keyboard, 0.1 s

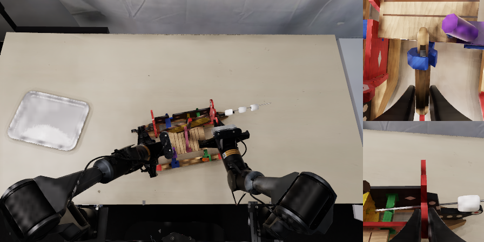R 135 829 295, -19 41 89, 98 -1 21, 6. L -74 876 222, 22 90 37, 26 31 -91, 12. Camera 933, 2 94 34, 100 -2 0

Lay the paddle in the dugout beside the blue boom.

R> x6 L> k1 e1 l1 x3
